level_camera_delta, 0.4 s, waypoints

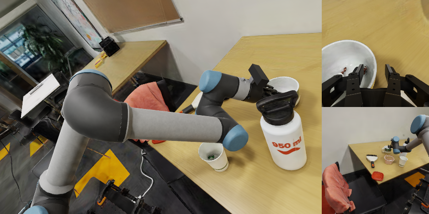R 158 575 514, 70 71 -4, -5 0 -100, 40. Camera 655, -34 56 76, 86 51 0

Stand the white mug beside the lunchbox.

R501498500501500500460
